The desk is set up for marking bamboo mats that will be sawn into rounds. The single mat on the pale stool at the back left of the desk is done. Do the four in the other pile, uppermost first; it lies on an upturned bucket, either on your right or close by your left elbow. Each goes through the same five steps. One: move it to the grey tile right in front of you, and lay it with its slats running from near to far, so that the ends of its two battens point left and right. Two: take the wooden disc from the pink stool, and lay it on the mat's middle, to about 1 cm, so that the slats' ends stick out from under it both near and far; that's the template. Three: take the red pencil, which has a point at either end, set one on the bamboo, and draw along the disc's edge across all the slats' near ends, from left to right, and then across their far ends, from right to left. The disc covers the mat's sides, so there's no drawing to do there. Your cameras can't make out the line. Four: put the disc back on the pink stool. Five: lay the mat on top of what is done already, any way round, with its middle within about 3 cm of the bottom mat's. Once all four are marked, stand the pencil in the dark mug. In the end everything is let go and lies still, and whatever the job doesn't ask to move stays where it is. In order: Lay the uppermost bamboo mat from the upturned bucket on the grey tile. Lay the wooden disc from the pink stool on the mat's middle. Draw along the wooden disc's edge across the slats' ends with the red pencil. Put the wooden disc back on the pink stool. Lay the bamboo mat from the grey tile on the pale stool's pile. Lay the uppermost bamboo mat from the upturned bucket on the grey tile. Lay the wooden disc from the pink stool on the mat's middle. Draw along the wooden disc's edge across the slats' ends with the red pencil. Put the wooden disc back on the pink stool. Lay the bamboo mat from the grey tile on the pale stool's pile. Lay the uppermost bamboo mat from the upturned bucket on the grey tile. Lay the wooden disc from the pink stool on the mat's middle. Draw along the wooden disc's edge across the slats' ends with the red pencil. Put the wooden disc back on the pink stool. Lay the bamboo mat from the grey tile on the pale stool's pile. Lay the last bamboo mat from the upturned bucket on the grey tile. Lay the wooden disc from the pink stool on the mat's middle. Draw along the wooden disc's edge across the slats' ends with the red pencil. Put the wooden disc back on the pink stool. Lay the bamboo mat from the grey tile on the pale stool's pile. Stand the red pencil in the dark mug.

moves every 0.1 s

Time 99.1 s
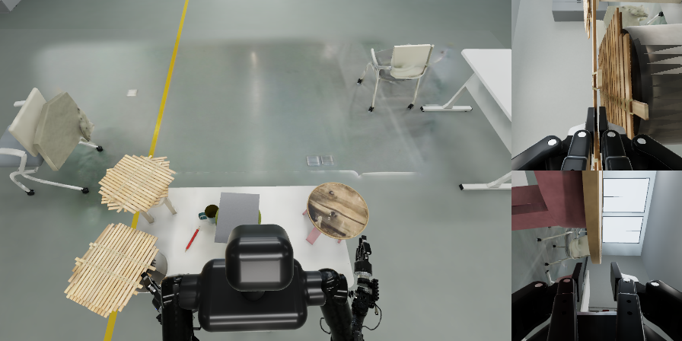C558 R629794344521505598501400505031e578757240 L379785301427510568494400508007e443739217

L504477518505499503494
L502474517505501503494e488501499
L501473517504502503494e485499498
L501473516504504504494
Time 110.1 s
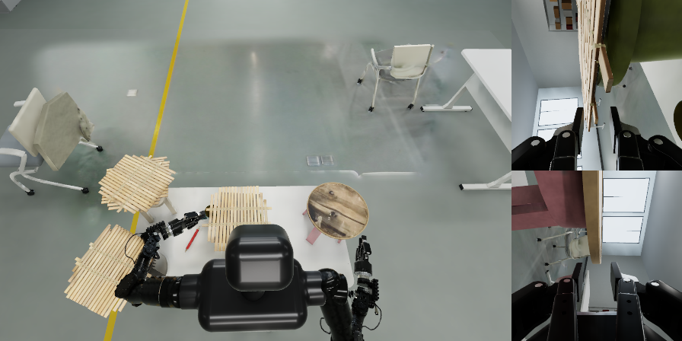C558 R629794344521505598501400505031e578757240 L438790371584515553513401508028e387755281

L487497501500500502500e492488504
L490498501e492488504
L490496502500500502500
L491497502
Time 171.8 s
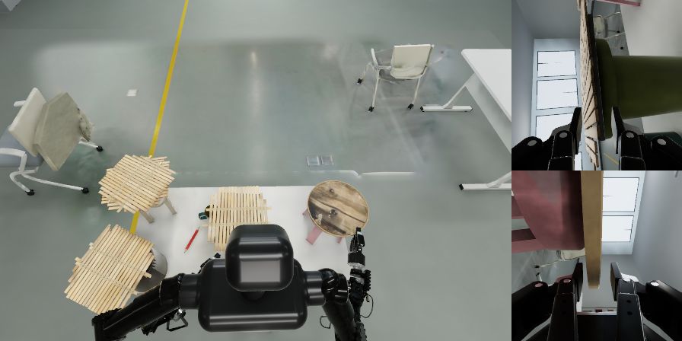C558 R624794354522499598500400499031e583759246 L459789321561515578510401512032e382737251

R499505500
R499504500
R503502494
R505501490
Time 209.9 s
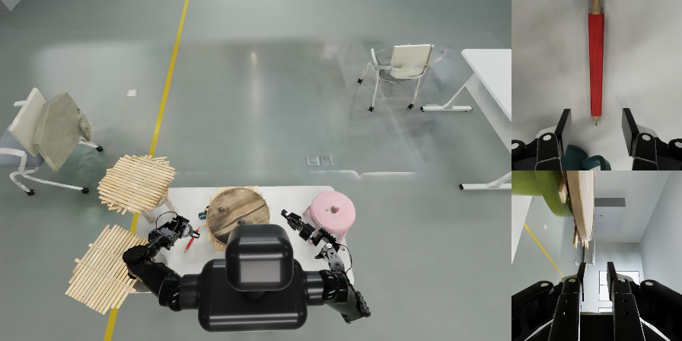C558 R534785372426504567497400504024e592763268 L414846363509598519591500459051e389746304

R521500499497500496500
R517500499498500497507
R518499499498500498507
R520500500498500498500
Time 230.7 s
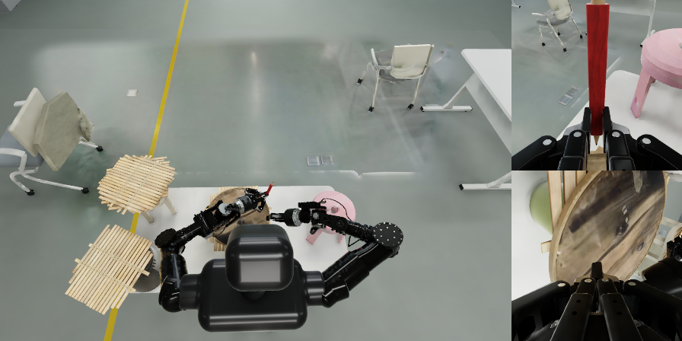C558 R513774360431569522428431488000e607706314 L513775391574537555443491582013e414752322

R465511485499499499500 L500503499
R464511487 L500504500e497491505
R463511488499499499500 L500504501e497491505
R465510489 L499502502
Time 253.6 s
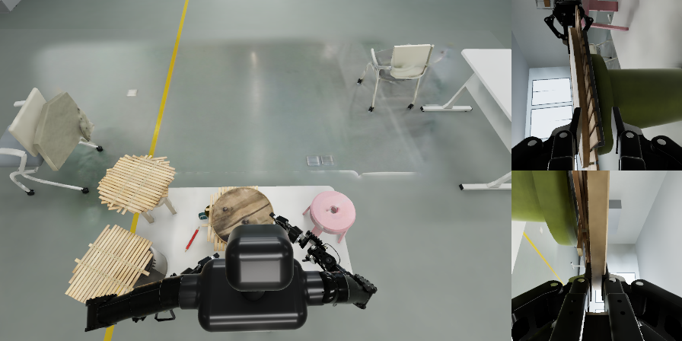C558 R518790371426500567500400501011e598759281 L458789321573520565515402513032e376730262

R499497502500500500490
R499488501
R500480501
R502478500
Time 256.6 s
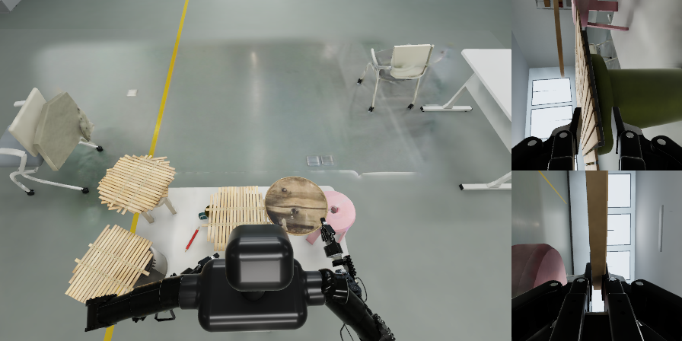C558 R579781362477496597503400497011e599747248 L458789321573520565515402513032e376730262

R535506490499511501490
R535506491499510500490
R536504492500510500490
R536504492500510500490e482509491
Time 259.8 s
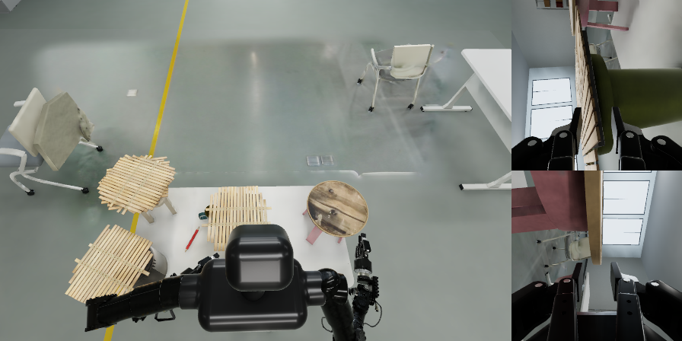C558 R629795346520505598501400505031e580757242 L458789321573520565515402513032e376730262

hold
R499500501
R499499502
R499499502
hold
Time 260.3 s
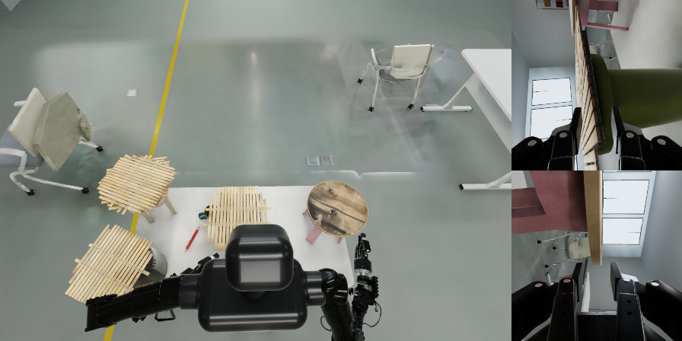C558 R628795346520505598501400505031e579758242 L458789321573520565515402513032e376730262

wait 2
L500499507501500498500
L500499514503500495500
L500499518504499497500
L500499518
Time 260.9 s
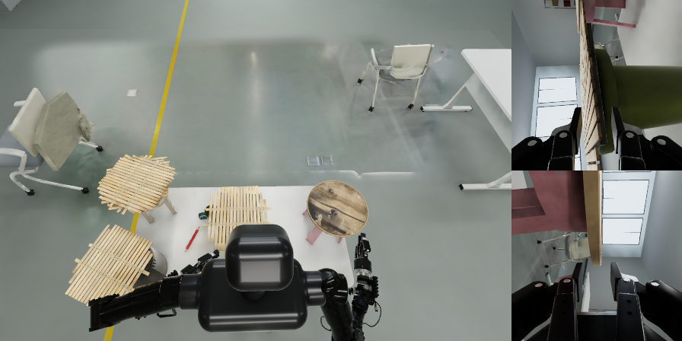C558 R628795347520505598501400505031e579758242 L458789325574515566512401510032e377733262

L500499511501500500469e502505495
L500499505500500500469e502503494
L500502498499500500480
L500502499499500500492
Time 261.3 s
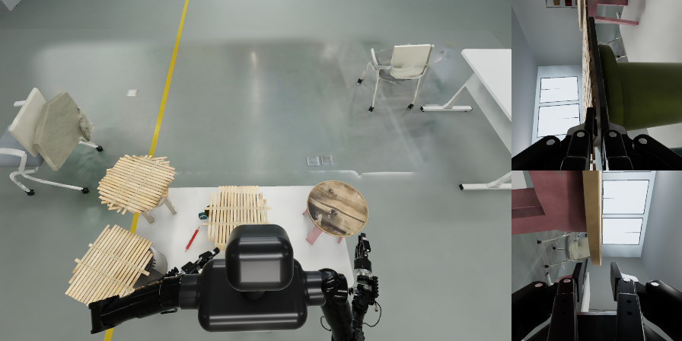C558 R628794347520505598501400505031e579758242 L458788328574515566511401509009e378734261

L500502499500500500492
L500502499500500500492
L499492499
L499482499501500498492
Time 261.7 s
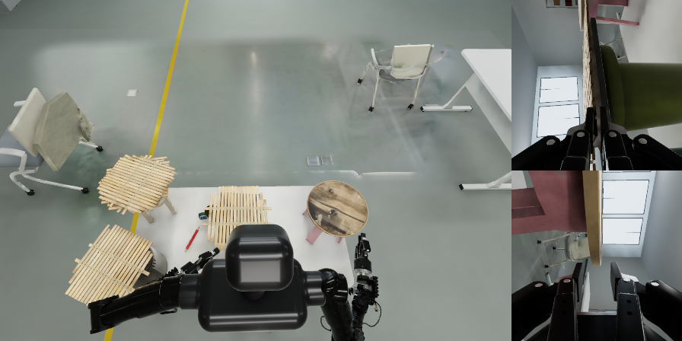C558 R628794347520505598501400504031e579758242 L458788327574515566511401510009e377733261

L500473500502500497492
L500470501503500497493
L500471500503500497493e498484494
L500474500503500497493e499486492
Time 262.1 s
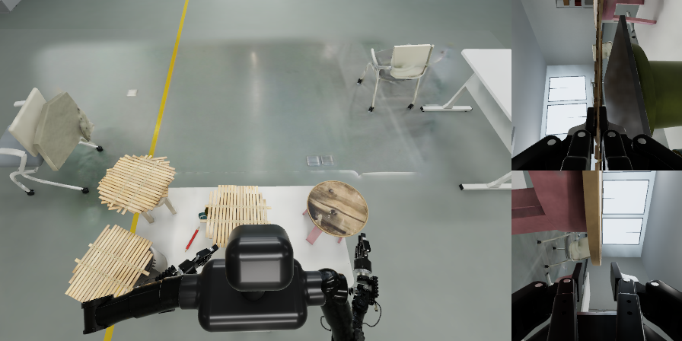C558 R628794347520505598501400504031e579758242 L458777328574510567508400506008e376727261

L501487497
L501494499
L501496501
L501496501
L501496501
L501496501
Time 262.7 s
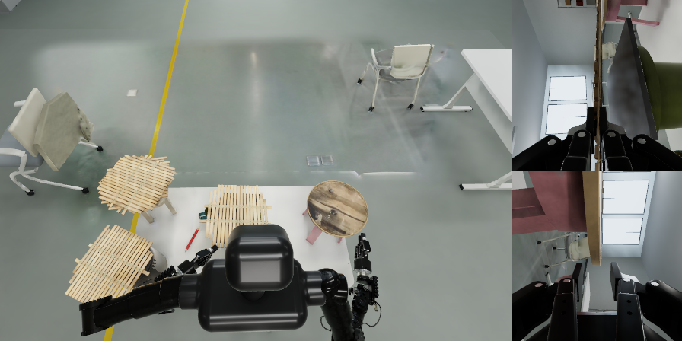C558 R628794347520505598501400504031e579758242 L458774327574509567507400506008e376725260

L501496501
L500498500
hold
hold
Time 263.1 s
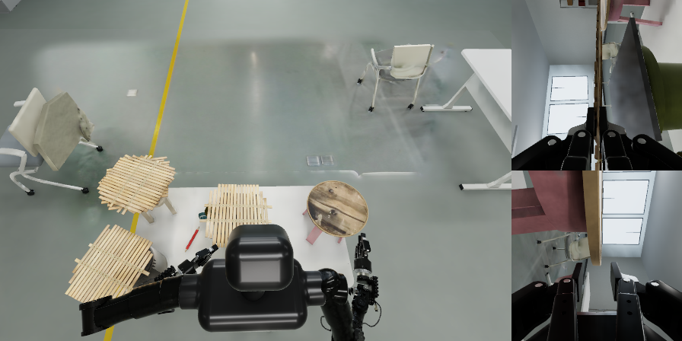C558 R628794347520505598501400504031e579758242 L458773327574508567506400505008e376726260

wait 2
L497499512502495499494
L494498523504489498494
L490497531505484497494
L487497533505482496494e515531479
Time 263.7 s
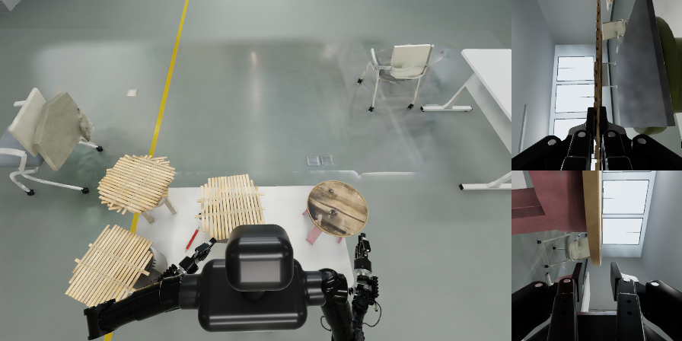C558 R628794347520505598501400504031e579758242 L454773337563502578503400500008e378732257

L482498532504482497494e517530477
L479500528502482497494
L476501525501483498494
L475501525502484498494
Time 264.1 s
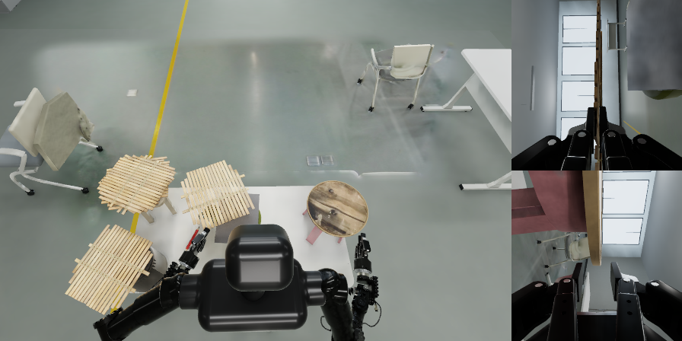C558 R628794347520505598501400504031e579758242 L445772348542498591501400497008e384741251

L473501524501484499494e518521486
L472501523501484499494e520521485
L471503518500485499494
L470504518499485499494
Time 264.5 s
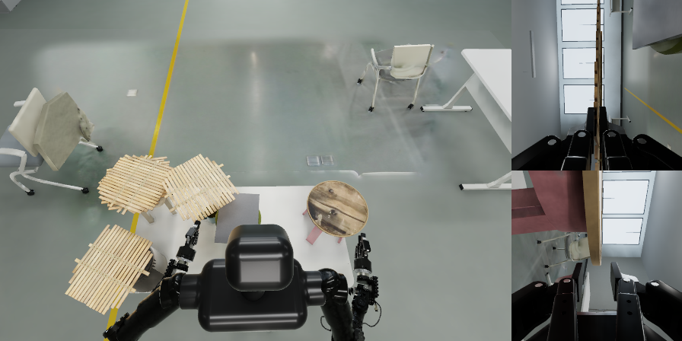C558 R628794347520505598501400504031e579758242 L434773355524497597501400496008e390748247

L470503519500486500494
L470502519501486500494e518520496
L469502519501487500494e520521496
L470503517500487499494
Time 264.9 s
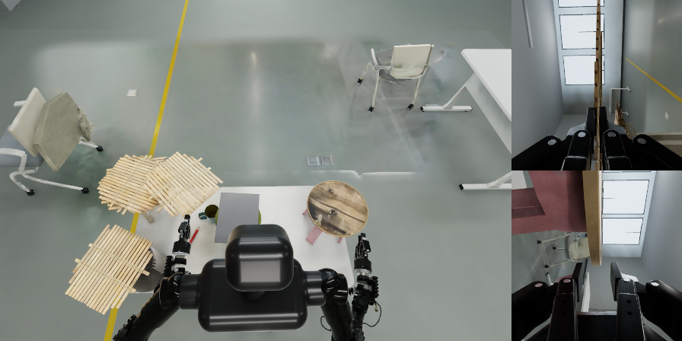C558 R628794347520505598501400504031e579758242 L419774363502497600502400497008e396755247

L470503517500487499494
L469502518501487499494
L469502518501487500494e517519509
L470501518501487500494e518520510
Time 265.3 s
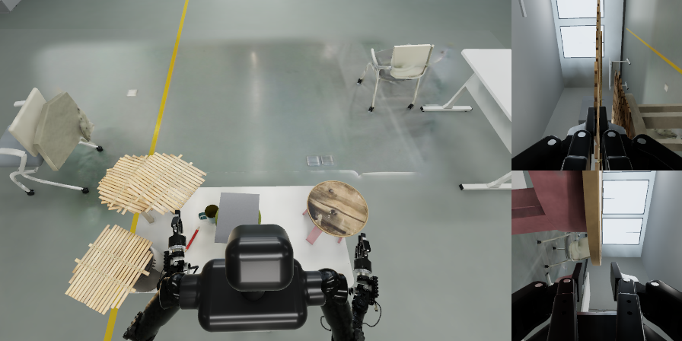C558 R628794347520505598501400504031e579758242 L406776370483496599503400497008e401762250

L470501517500487499494
L470501518500488499494
L469500518501488499494e517518517
L470501518500487499494e521519518
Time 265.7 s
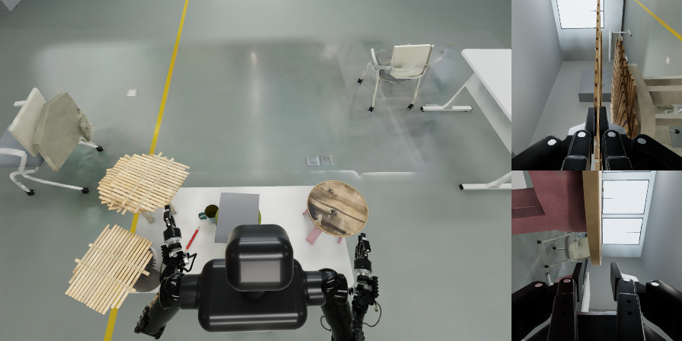C558 R628794347520505598501400504031e579758242 L393776375468497595503400498008e405767256

L471503517499487498494
L471502518499487498494
L478509514500490499494e519514521
L488516510500494499494e523513514
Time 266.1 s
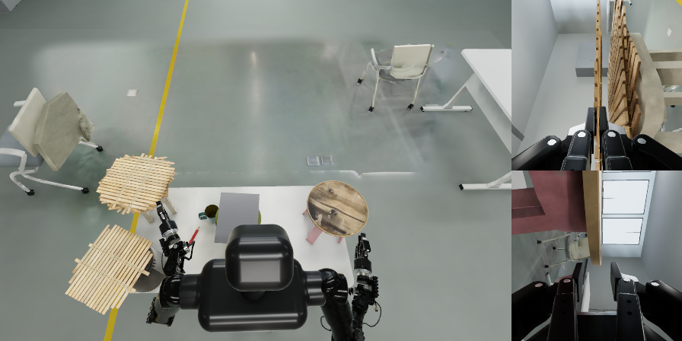C558 R628794347520505598501400504031e579758242 L381780381451499587502400500008e411773265

L497516504500497498494
L500510502
L501512501
L501509501499500499516
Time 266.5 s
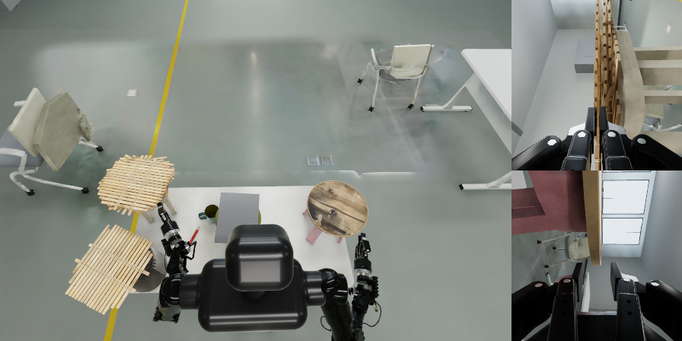C558 R628794347520505598501400504031e579758242 L380784382450498586502400499008e415775266

L501505501499500499516
L501501501500500499513
hold
hold
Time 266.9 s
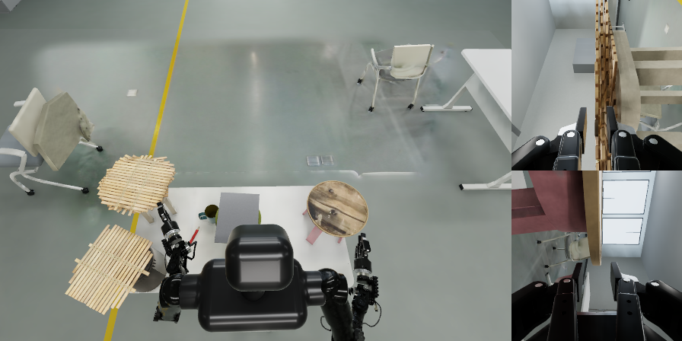C558 R628794347520505598501400504031e579758242 L380785382450499586501400499022e416775267

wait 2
L506501499
L510501498
L512500498
L507501497e509502497
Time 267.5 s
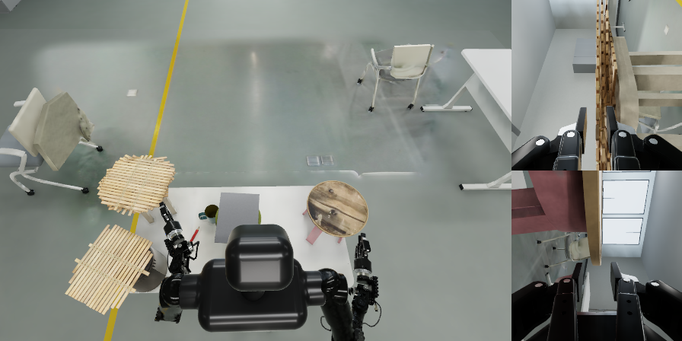C558 R628794347520505598501400504031e579758242 L384785382450499586501400499022e417775266

L506501498e509502496
L506501497
L508499497
L508499497
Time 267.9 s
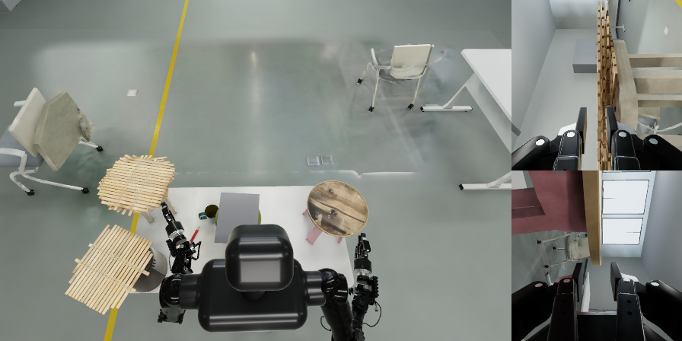C558 R628794347520505598501400504031e579758242 L386784381450499586500400499022e420776266

L506500498
L503501499
L502501499
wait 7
L499500489
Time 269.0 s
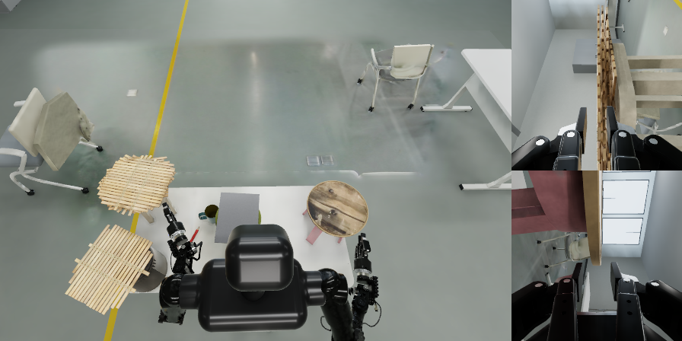C558 R628794347520505598501400504031e579758242 L387784380450499586500400499022e420776264

L498499478500499499500
L496500468500498499500
L495500465501497499500
L495501463500497498500
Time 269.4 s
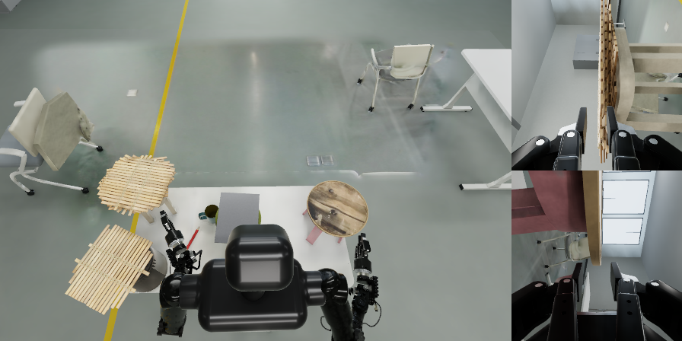C558 R628794347520505598501400504031e579758242 L387783368448499585499400498022e422773254

L496501464500497498500
L496500464499496499500
L496500464499496498500
L496499463499496498506
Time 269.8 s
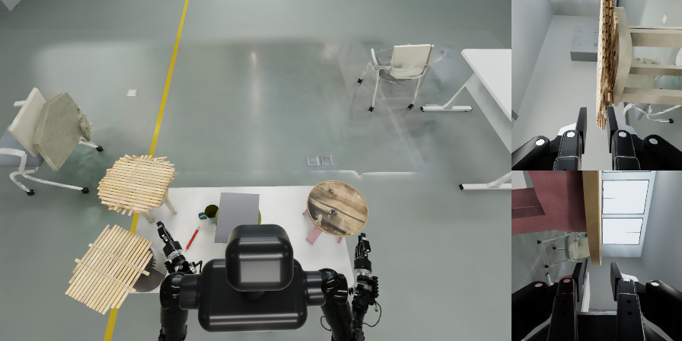C558 R628794347520505598501400504031e579758242 L386783354444501583496400498023e426769243

L495500463498496499506
L494500464498496499500
L494500464498496498500
L494500464498495498500
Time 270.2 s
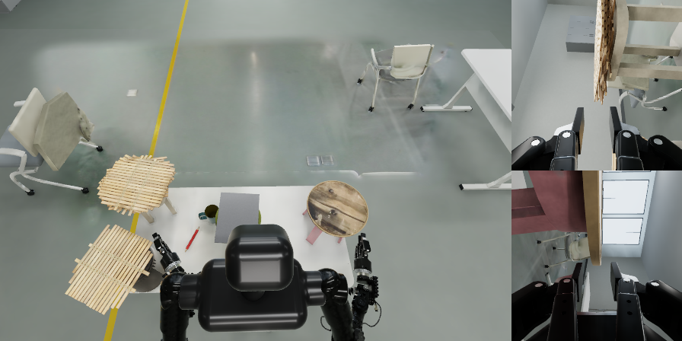C558 R628794347520505598501400504031e579758242 L384782340439504579494400500028e430761232

L493500463497495499500
L492501464497495498500e504476478
L491501464497495498500e503475480
L491501465497496499500
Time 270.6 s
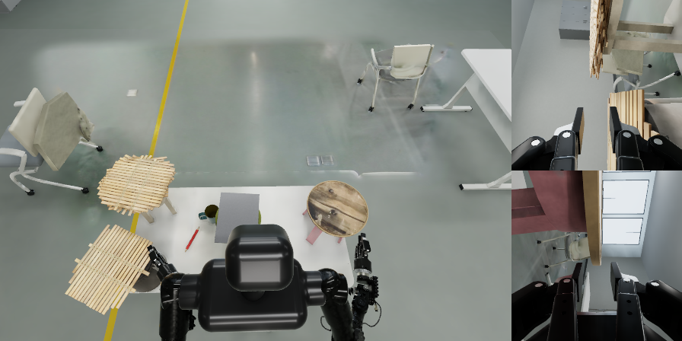C558 R628794347520505598501400504031e579758242 L381782326434508575491400503028e433752224

L491501465497496499500
L489502465496495499500
L488502465496494499500
L488502465497494499500
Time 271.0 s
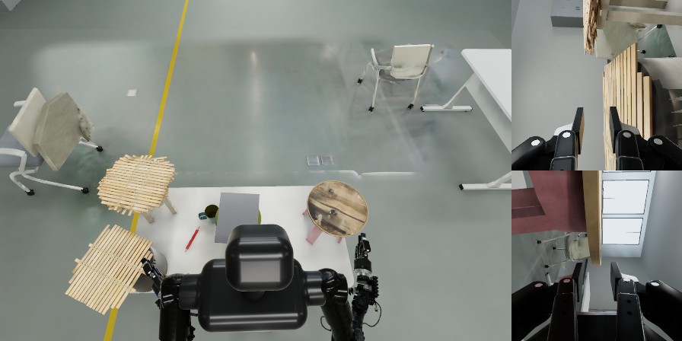C558 R628794347520505598501400504031e579758242 L378783314430512570489401506028e436744219

L488503466497494499500
L486504466496494499500
L486506466496493499500e501482493
L486506466496493499500e500484494
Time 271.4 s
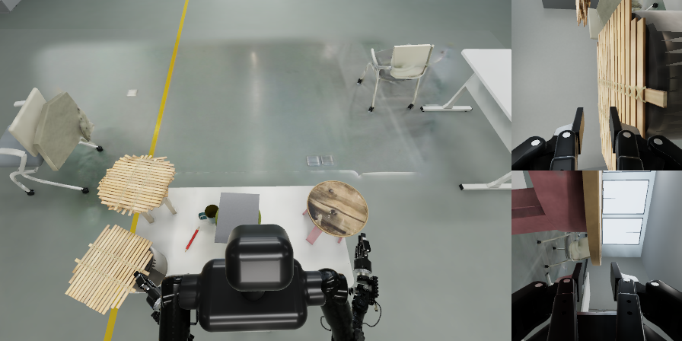C558 R628794347520505598501400504031e579758242 L372785299423517562486401509028e439736216

L487507468496495499500
L486507470497497499500
L487508471
L487507472498500499500
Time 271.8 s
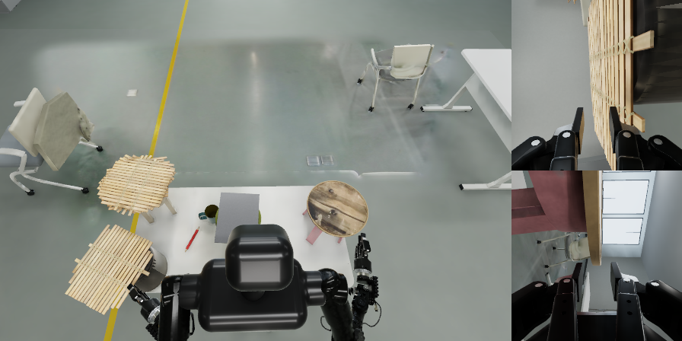C558 R628794347520505598501400504031e579758242 L368788287421520559483402512028e439731214

L488507475
L492504483
L494507489
L495510492
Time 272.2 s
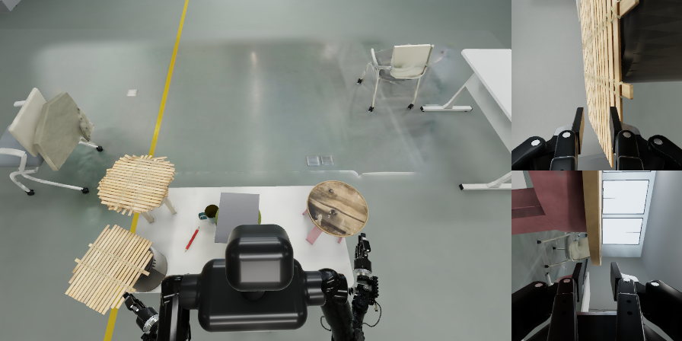C558 R628794347520505598501400504031e579758242 L365790281422522558483402513028e438729214

L496510494
L497506497501500501500e506510503
L497506499e507510503
L499508499
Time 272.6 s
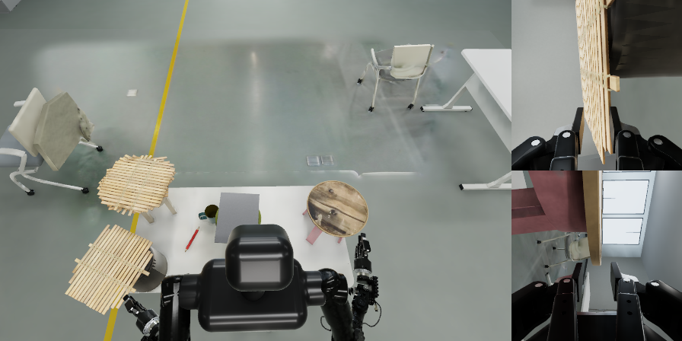C558 R628794347520505598501400504031e579758242 L364794279421521558484402513028e440732215

L499507500
L499506501
L500507501
L500505502
